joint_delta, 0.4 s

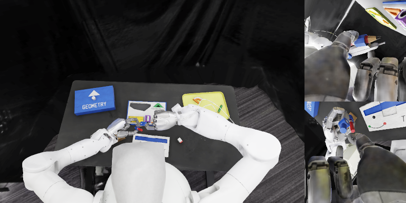R joints 105 -50 -31 104 -134 -45 23, 383 -23 240, 30 58 -75, 19 -81 -55, 24, tips -44 -80 197, -42 -110 197, -22 -77 99, -3 -78 93, 16 -85 82. L joints 64 -56 -16 95 -63 -34 28, 402 62 123, 4 -90 -43, 98 -4 17, 37, tips -50 70 198, -51 117 198, -28 75 100, -8 77 94, 9 86 86. Camera 78 -28 1154, 43 -1 -90, -1 -100 0

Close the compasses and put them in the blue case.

R507490499508506501507503t500500500i500500500m500500500 L493499509500495502499493t500500500r500500500l500500500
